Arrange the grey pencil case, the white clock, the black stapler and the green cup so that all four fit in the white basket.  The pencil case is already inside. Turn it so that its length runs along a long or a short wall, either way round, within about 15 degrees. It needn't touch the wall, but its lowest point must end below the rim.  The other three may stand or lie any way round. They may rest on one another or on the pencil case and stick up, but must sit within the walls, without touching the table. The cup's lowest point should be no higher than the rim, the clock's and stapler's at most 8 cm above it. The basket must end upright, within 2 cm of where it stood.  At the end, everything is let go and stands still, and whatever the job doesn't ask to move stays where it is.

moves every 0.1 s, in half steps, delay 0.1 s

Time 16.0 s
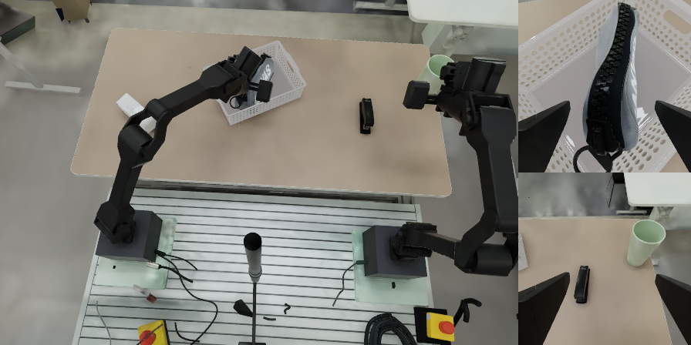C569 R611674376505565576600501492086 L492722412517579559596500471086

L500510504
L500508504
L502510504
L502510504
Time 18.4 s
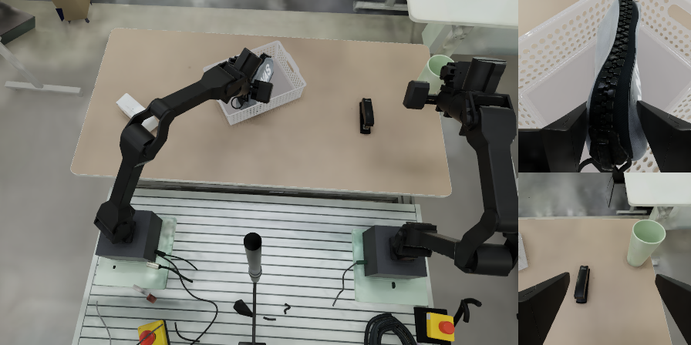C569 R611674376505565576600501492086 L492725414518579559596500471043

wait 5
L499492503500504500500
L499484503500510500500
L494488510502524504500
L488492520503532505500
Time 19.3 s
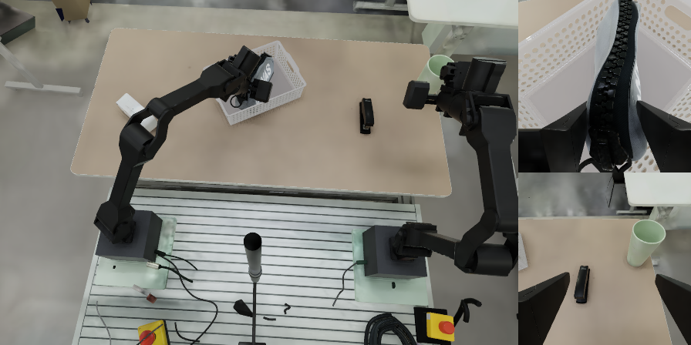C569 R611674376505565576600501492086 L492724414520579558594501466043

L486496525503536505500
L487496527504534504500
L493498517504524503500
L492498515502522504500
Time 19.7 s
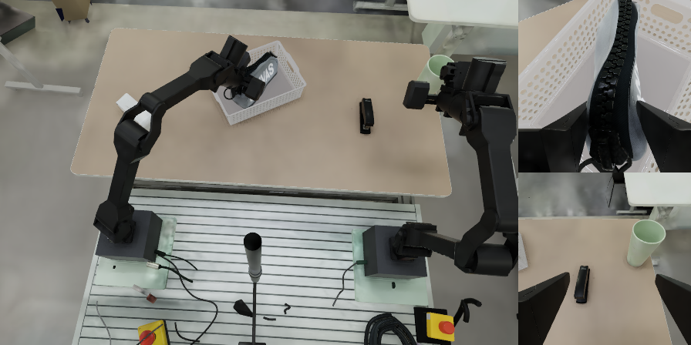C569 R611674376505565576600501492086 L489723419531579553583504445043

L493500517502524504500
L492498520504526503500
L492500520504522503500
L493502517502518504500
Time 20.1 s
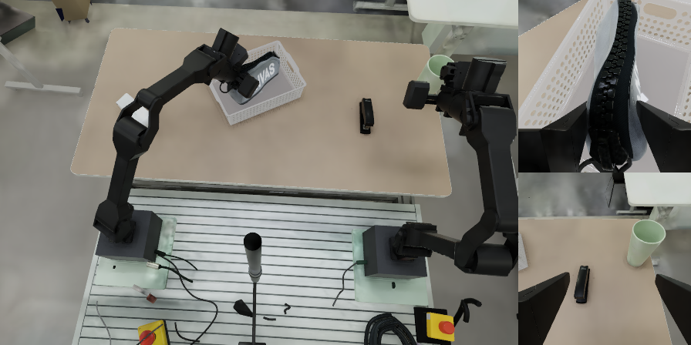C569 R611674376505565576600501492086 L488723423538579549574506433043

L493500517502516504500
L494500514504514503500
L495500512503514501500
L495500507500508500500
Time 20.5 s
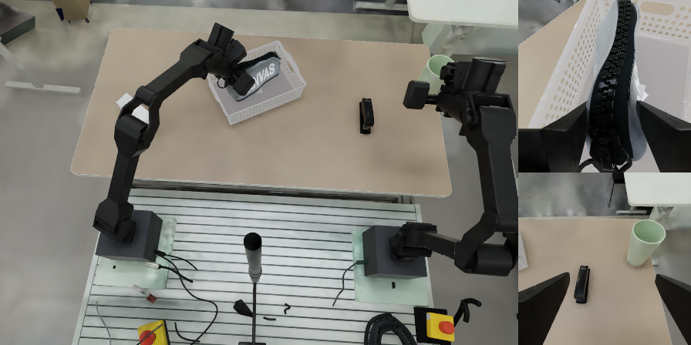C569 R611674376505565576600501492086 L487723426542579545566508425043

L496500506500508500500
L497502508501508502500
L497502508501508502500
L496500509503508501500
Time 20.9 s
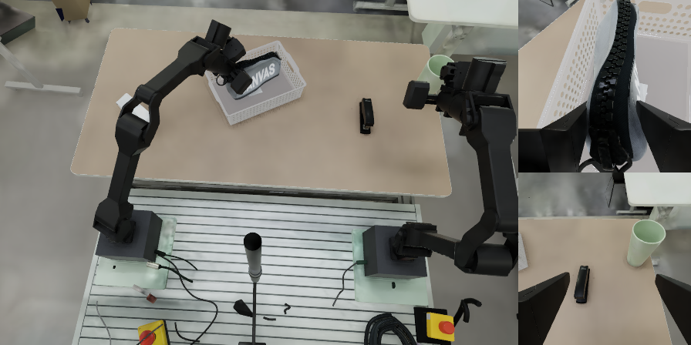C569 R611674376505565576600501492086 L486723427544579543561509421043

L495500507502508499500
L495502507501508502500
L497500508501508502500
L497500508501508502500
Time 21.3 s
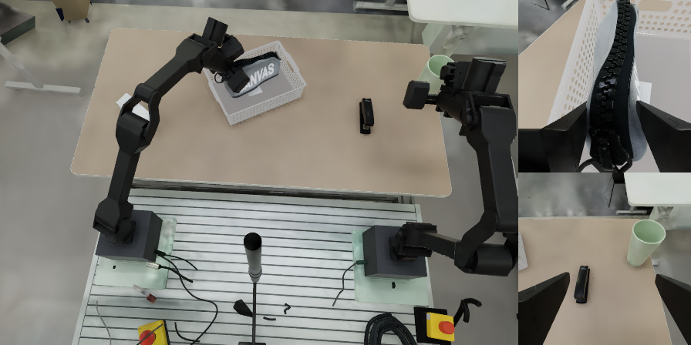C569 R611674376505565576600501492086 L485723429546578542558509419043

L498500505
L496504504500504500500
L496506506500504500500
L496506506500506500500
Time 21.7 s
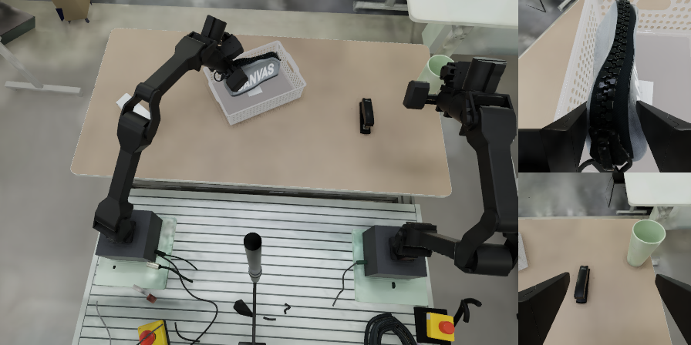C569 R611674376505565576600501492086 L485723430547579540554510417043

L496508506501506502500
L496504506
L499504503
hold
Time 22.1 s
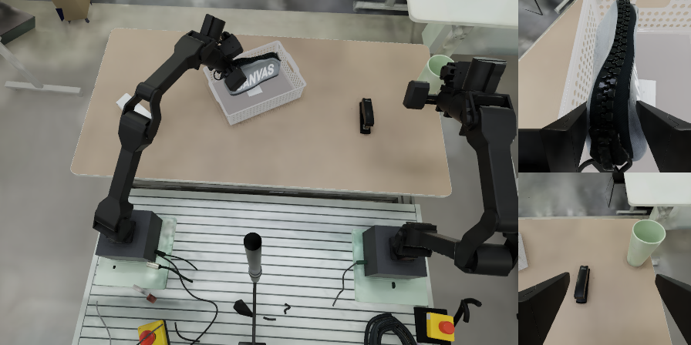C569 R611674376505565576600501492086 L484724431549578539551510415043

L498504501
hold
hold
hold
L499500503502502499518
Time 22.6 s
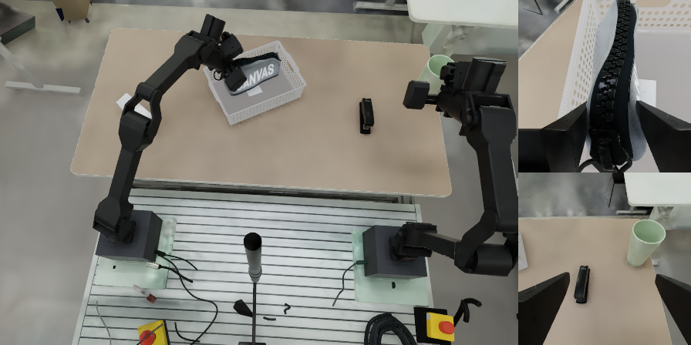C569 R611674376505565576600501492086 L484724431549578539551510415043

L497500504502502499518
L496500506502500499510
L496500506
L498498505
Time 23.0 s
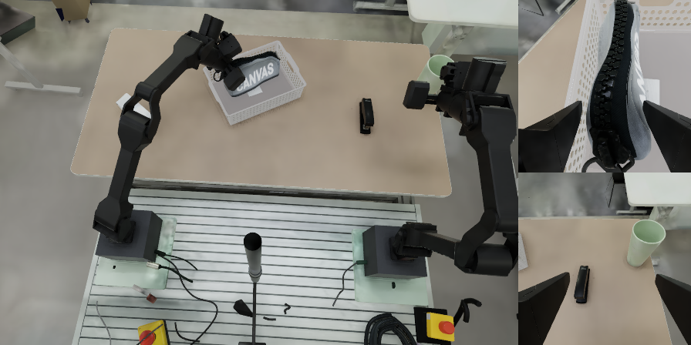C569 R611674376505565576600501492086 L484724432549578539551511415061

hold
L496488496
L494474492502500499500
L490456485
